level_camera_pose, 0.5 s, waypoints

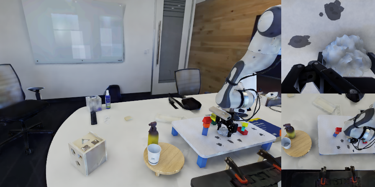R 560 554 810, 2 100 -3, -30 3 95, 77. Camera 662, 1 34 94, 100 -3 0
R640638452502600497470503595077

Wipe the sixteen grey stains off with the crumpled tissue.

R628638451501600495468505595037
